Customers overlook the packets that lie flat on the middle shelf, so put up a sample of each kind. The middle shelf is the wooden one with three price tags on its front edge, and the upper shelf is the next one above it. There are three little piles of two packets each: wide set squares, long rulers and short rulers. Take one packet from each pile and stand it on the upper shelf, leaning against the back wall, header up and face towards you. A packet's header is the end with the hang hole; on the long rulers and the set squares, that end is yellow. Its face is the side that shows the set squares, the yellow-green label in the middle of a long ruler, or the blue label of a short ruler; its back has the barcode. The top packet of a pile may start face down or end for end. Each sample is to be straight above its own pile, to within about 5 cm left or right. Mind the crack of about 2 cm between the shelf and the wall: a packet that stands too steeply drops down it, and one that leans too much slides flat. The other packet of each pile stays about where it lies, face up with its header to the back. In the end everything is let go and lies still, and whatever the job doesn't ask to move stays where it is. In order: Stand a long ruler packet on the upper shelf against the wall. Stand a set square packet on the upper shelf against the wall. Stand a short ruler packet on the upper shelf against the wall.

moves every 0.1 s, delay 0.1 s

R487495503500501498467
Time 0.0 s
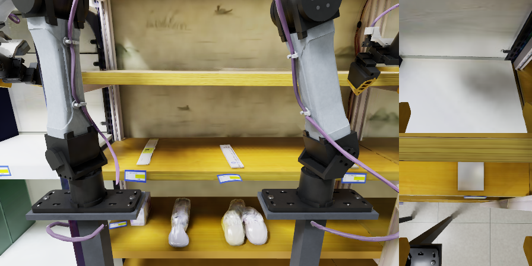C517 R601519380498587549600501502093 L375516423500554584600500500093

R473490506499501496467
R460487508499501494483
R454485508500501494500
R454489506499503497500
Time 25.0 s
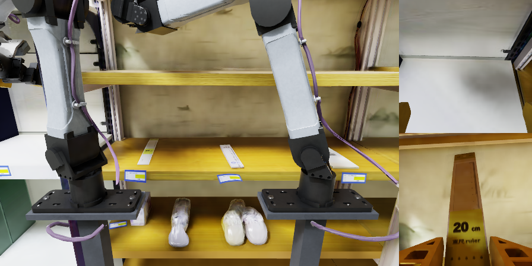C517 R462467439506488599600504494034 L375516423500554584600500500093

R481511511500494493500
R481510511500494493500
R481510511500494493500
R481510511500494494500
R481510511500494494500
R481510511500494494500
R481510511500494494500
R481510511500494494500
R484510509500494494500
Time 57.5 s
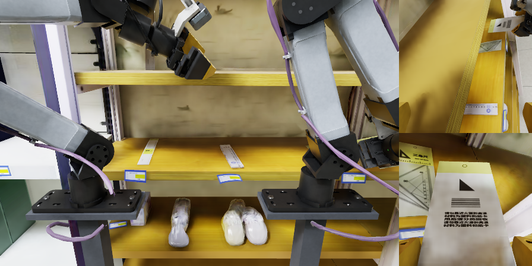C517 R614555382539542582590463476074 L507500390586535537520543412093

R487483486501499495500 L516457517519514491500
R486480484501501494500 L515458520520515491500
R488474479500503491500 L514453528522514490500
R489466479501504489500 L513453529525515491500
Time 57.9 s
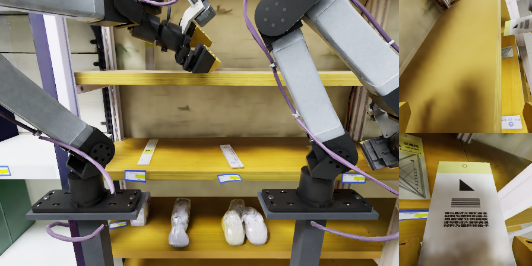C517 R614551373548542577584452474074 L511495401589529535516552416093

R489463480502504489500 L512457527526517492500
R489464486503503490500 L509460521525516492500
R490461489504503490500 L506461517525515493500
R492458491505504489500 L503465514525515494500
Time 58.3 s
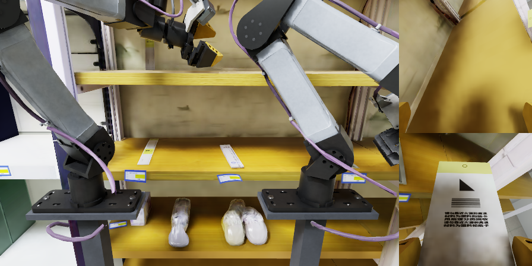C517 R614542363561539569573439470074 L513490413593520531511564424093

R495453489505505488500 L501467515525514495500
R496449490506505488500 L498471514525513496500
R497448492507504488500 L497474510525512497500
R497447494507503489500 L495476508525511498500
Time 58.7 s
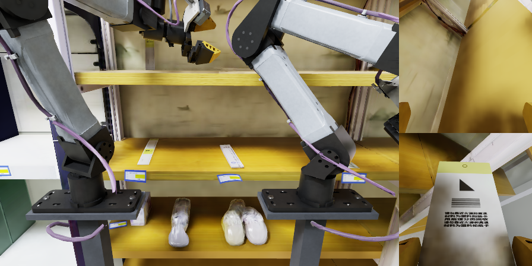C517 R614530357572532561561428466074 L513486420596512525507576435093

R496459499507501492500 L496478504520509498500
R495458502507499492500 L496480505520508499500
R495455504507498491500 L494482506520508500500
R496447504507498489500 L492483510521508500500
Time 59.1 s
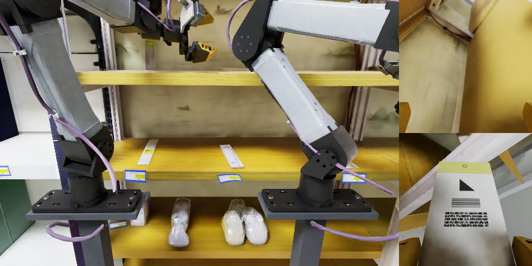C517 R615520354577526558553422465074 L511484423597508522505584446093

R495457505507498491500 L494486507517507500500
R493458513507495493500 L495488507518508500500
R493456518506492494500 L494488509519509501500
R493449523505490493500 L491488514521509501500
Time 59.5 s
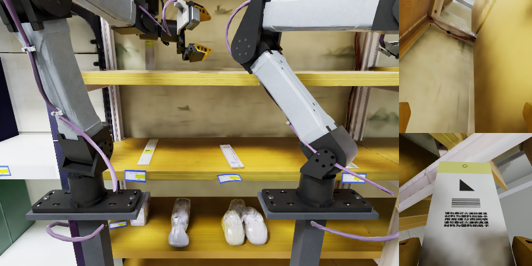C517 R615507353579519558544416468074 L509482428598506519502592460093

R492460522506491495500 L493490510517507500500
R489468529506488497500 L495492508516508500500
R487471535504485497500 L495493508516508500500
R486469540502482496500 L494494513517508501500
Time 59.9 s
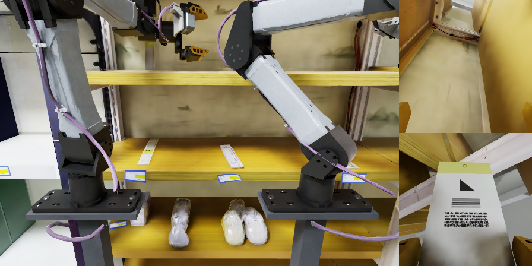C517 R614498358577515562540413471074 L507482432599504516500596471093

R482471542501481496500 L496495512515507501500
R480475542500481497500 L500495510514507500500
R481480538499483498500 L502495506512507500500
R479485536499484498500 L501494504509505500500
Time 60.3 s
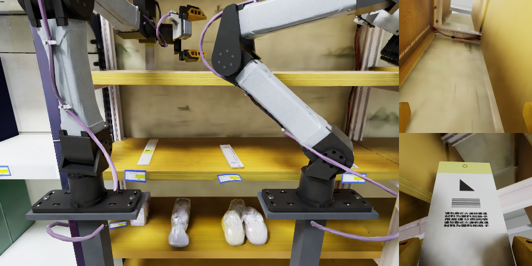C517 R608490373561512578541410482074 L506483437599503511499599484093

R478487534498485497500 L500493501506504500500
R479488530498487497500 L499493499505503500500
R478490529499486498500 L499493499503503500500
R477492529499486498500 L499493499503503500500
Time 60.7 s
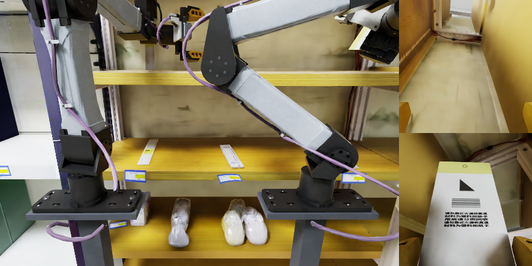C517 R601487384545512588538408493074 L506483438599503510498599488093

R479493525499488498500 L499494500502503500500
R476494525500487497500 L499494500502502500500
R476495524500486497500 L499495500
R480497520500488499500 L499495500
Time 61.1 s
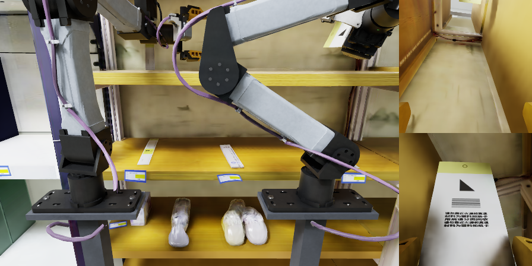C517 R592484394529511595534406501074 L507482438600503509498599489093

R479497520501487498500 L499495500
R476497521501486498500 L499495500
R480498518501488498500 L499495500
R479497518502487497500 L499496500
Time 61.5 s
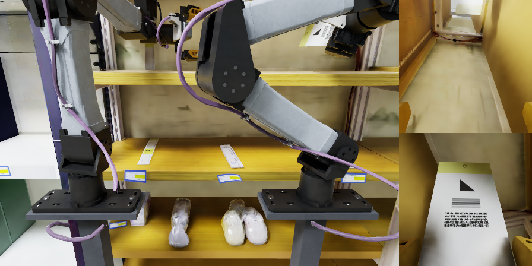C517 R583483401509510599529405507074 L507482438600502509498600490093

R479497519502486497500
R472496524503481496500 L499502501
R471494525503480496500 L500504501
R476496527503480496500 L500503500
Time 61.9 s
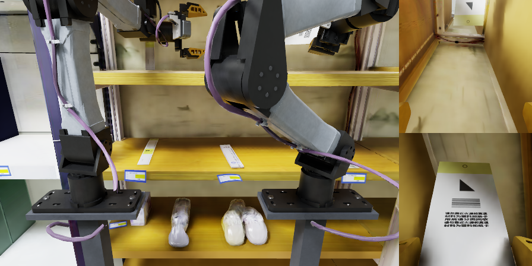C517 R572481408487507599521403510074 L506480438600502508499600493093

R477498529503481496500
R476498530503481495500
R474498530504480494500
R472497529506480493500
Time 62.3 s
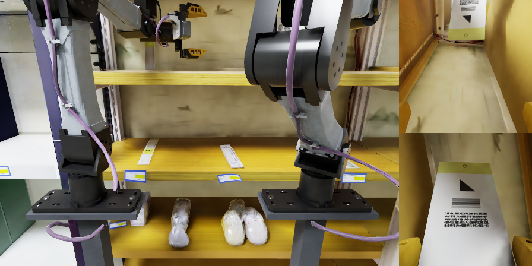C517 R562481416462506592515402512074 L506481438600502508498600492093

R471496528507481492500
R478494520507487493500
R479492516507489494500
R481491514508491494500
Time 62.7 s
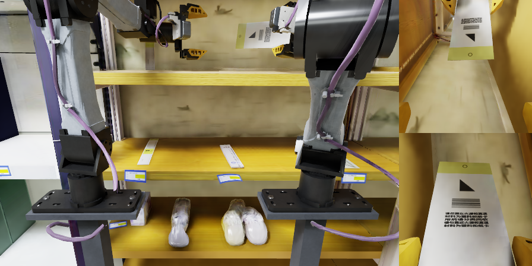C517 R553483425444506582509401513074 L506481438600503508498600491093

R479490513508490494500
R483490513507492495500
R491489509506496496500
R492488507506497497500
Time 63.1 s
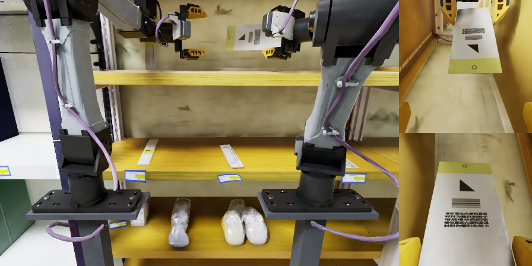C517 R547484428435505576505401511074 L506481438600503508498600491093

R492488506506497497500
R490489507505496497500
R491490507504497497500
R491489507504497497500
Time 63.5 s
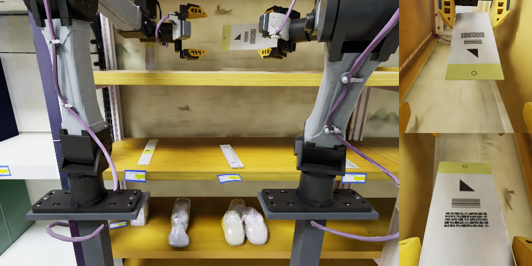C517 R544483430432504573503400509074 L506481438600503508498600491093

R492490506504497498500
R493491507504498498500
R496492505504499498500
R498491504504500498500
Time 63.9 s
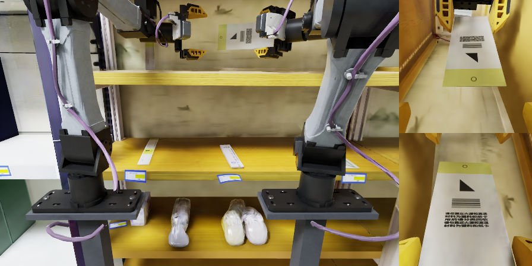C517 R542483431429504570502400508074 L506481438600503508498600491093

R500491504503501499500
R500492504
R500492504
R500493504
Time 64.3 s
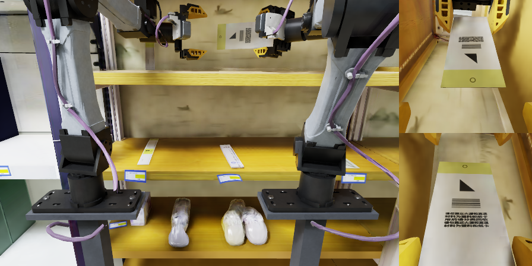C517 R541483431429504570502400507074 L506481438600503508498600491093

R500493504
R500493504
R500493504
R500493504
R500494503
R500495502
R500498501
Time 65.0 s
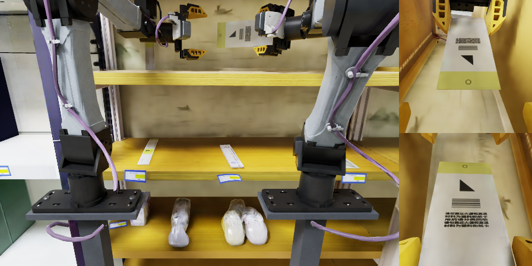C517 R541481431429503570501400506074 L506481438600503508498600491093

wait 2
R499500499 L506502500
R499501497 L512503499
R499502496 L516505498500501500500
R498503494 L520507498
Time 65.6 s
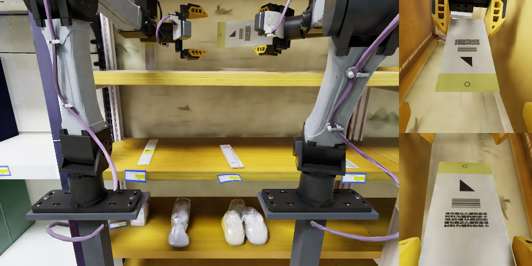C517 R541481432429503570501400505074 L507481437600503507498600491093

R498504493 L520509501
R498506492 L520511503
R498509492 L520513505499499500500
R498512493 L521514506
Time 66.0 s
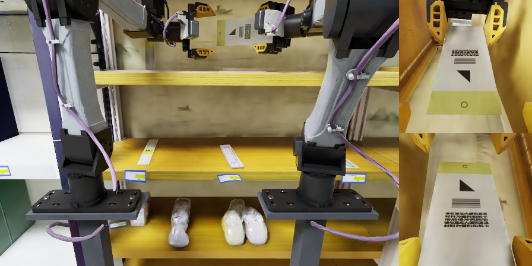C517 R541480430429502571501400504074 L512481435600502505498600492093

R498511495 L515513507
R498510495 L514511506
R498510495 L513509506
R498511494 L515509505
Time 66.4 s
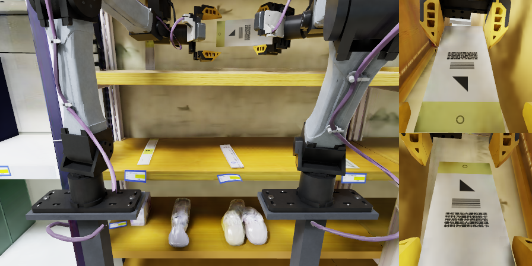C517 R540481429429502570501400504074 L517482435600502504498600492093

R499510495 L512510506
R499510495 L510509506
R499510496 L510508506
R499511495 L512507505499499500500
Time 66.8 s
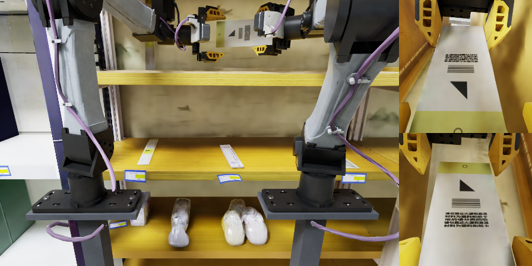C517 R540481429429502570501400503074 L520483434600503504498600491093

R499511495 L514507505
R499510495 L511507506
R499509496 L508504506
R499509497 L505502506
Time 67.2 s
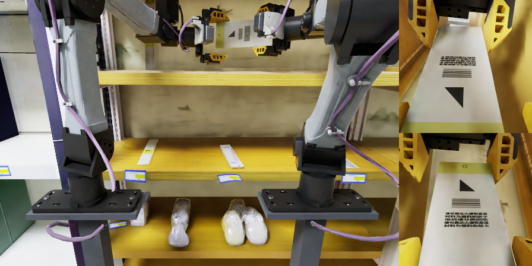C517 R540482428429502571501400503074 L522485434600503504497599490093

R499509497 L505502506
R499509497 L505502506501499499495
R499509497 L505502506501499499495
R499509497 L505502505501499499493
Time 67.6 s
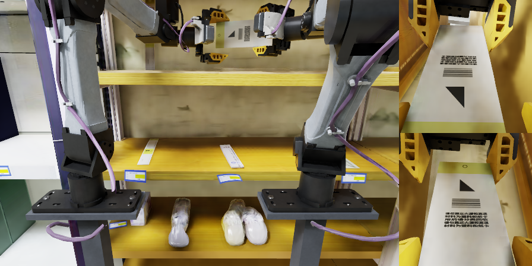C517 R540482428429502571501400504074 L522484434600503504497599490090

R500507498 L505503505500499499493
R500505499 L505503505501499499493
R500504500 L504503505501499500493
R500504499 L504504505500499500493
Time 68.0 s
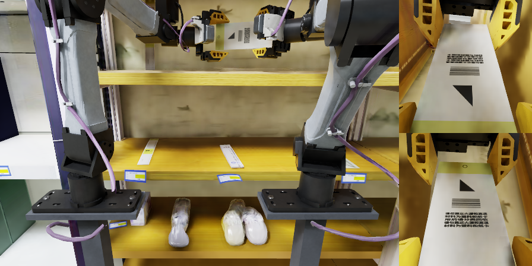C517 R540483427429502571501400504074 L522484434600503504498600491080

R500504499 L505504505500499500493
R500503499 L505504505500499500493
R500502499 L505504505500500500493
R500502499 L505504505500500500495
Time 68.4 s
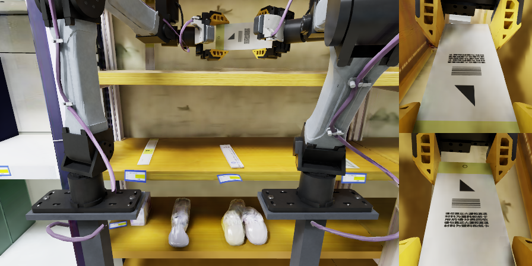C517 R540483427429503570501400505074 L522484435600502504498600491073

R500502499 L505504505500500500495
R500502499 L504504505500499500506
R500502499 L504504505
L504503504
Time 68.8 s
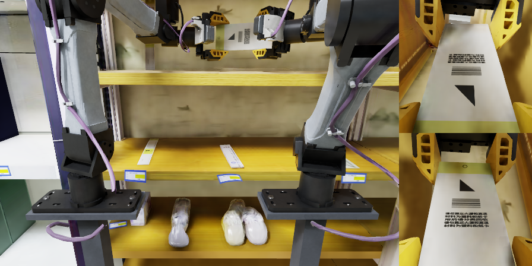C517 R540484427429503571501400505074 L523484435600503504498600490073

L504503504
L504503504
L504503504
L504503504
L504503504
L503502504
L503502503
L502501503
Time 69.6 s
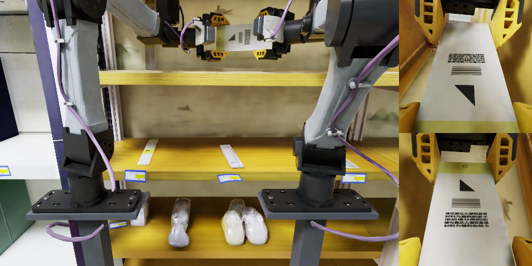C517 R540484428430503571501400505074 L523485435600502504498600490073

L502501503
R499499499500499500520 L502501503
R499499499500499500520 L502501502
R499499500500499500512 L501500502
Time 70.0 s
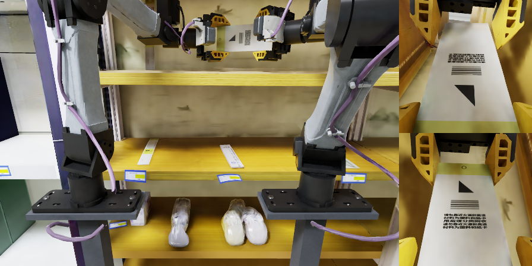C517 R540484427430503571501400504086 L524486435600503504498599490073

L499497500
L498496499
L498496499
R500500492499507500500 L498496499
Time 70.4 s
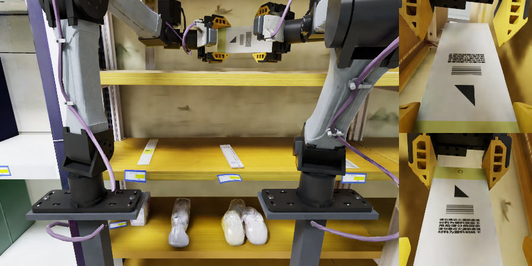C517 R540484427430503571500400504092 L524486436600503505498599489073

R500499484499515500500 L498496499
R500500476499522500500 L498496499
R504505477497528501500 L499496499
R510512484493532502500 L498496499484500498500
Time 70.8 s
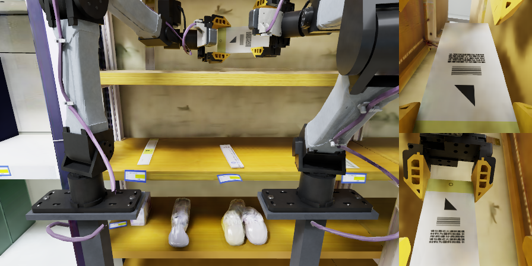C517 R536479418435499576499400498092 L524486436600503505498599489073

R515516488491535502500 L498496499466500497500
R522519500490528502500 L499496499445500496500
R527517507491521501500 L499497499432500496500
R531512513492513500500 L499497499423500496500
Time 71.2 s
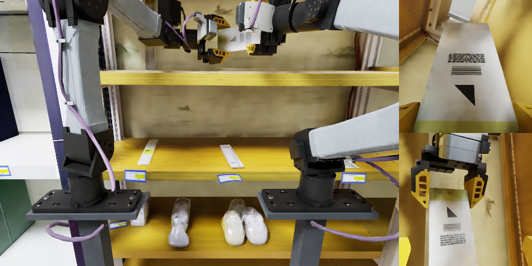C517 R533480410449500586500400500092 L524486436600503505500591458073

R522506508494504501500 L499497499419499495500
R514500505495494501500 L498497499417499495500
R505494503496486502500 L499496499416499495500
R502490503497482502500 L498496499416499495500
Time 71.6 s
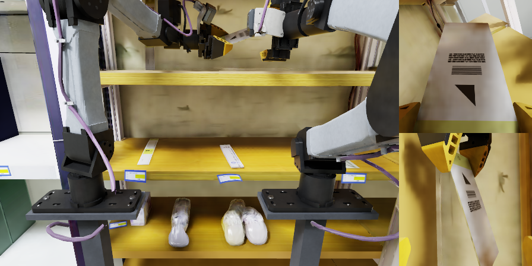C517 R543483413458506591501400507092 L524485436600503505503536407073

R499491502498478502500 L498496499415499495500
R499493501499478502500 L498496499415499495500
R500494501501479501500 L499496499415499495500
R497492498504484499500 L499496499415499495500
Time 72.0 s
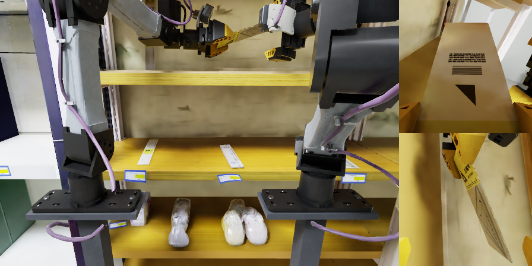C517 R546484416445510583506401515092 L524485436600503504505456410073

R495489496506489497500 L498496500416499495500
R495487495507494496500 L498497500418499495500
R498488497506497496500 L498497500421499496500
R501490499506499497500 L502494489444502498500
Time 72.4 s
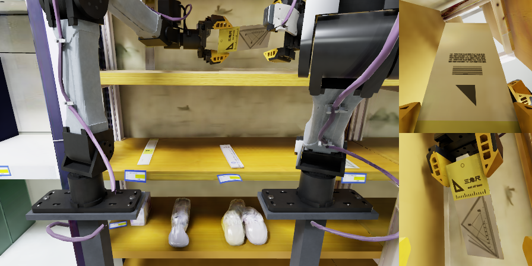C517 R545484416437509577506402516092 L524485436600502504504408461073

R501490500505499497500 L506491478465505499500
R502491500505500497500 L509489469482508499500
R502492501504500497500 L509485464492508499500
R502492501504500497500 L505483465497507499500
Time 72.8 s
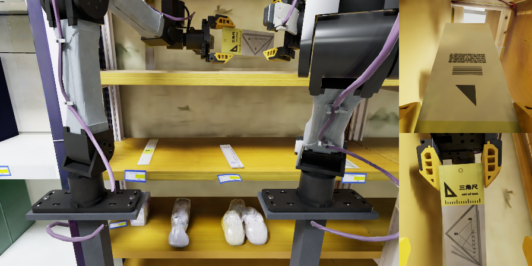C517 R545483415436508576505401515092 L527485433600503501503401510073

R502492501504500497500 L501484468500506499500
R503493501504500497500 L499489472501505500500
R503493501504500498500 L499494476500505500500
R503493501504501498500 L499496478500505501500
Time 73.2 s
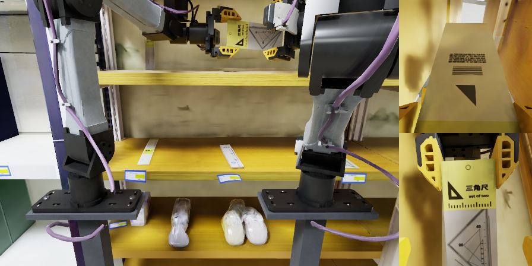C517 R545483415436508576505401515092 L530482426600502496503401511073

R503493502504501498500 L498496479500504500500
R503494501503501498500 L497494479501504500500
R503494501503501498500 L497493478502504499500
R503495501503501498500 L497492479502504499500
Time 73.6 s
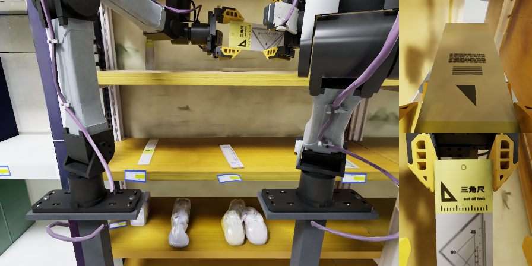C517 R545482415435508576504401514092 L531482423600503493504401513073

R503495501502501498500 L496493482502503499500
R503495501502501498500 L495493486502503499500
R503495501502501498500 L494494488502502499500
R503495501503501498500 L494494488502502499500
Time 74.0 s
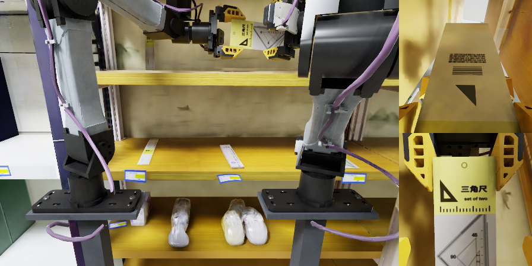C517 R545482415435508576504401514092 L531482421600503492504401513073

R503495501503501498500 L495494488502502499500
R503495501 L495493488502502499500
R503495501 L494493488503502499500
R503495501 L494493488503502499500
R503495501 L494493488503502499500
R502495501 L494493488503502499500
R502496501 L494493488503502499500
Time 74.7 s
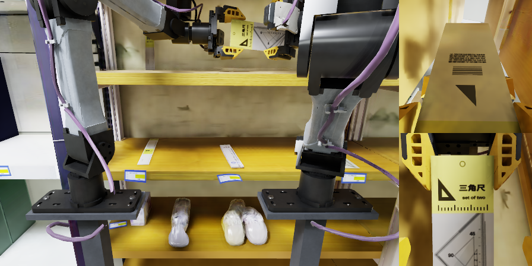C517 R545482415436507576504401513092 L531482421600503492504401514073

R501497501 L495493490503502499500
R501498501 L497496493
R501498501 L499501496
R501498501 L500503498
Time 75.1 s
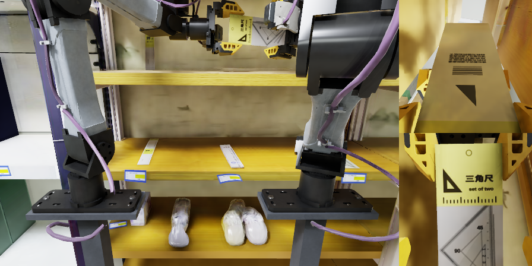C517 R545482415436507577504401513092 L530480419600502492503401512073

R501498501 L500503498
R501498501 L500503498
R500499501 L500503498
R500500501 L500503498
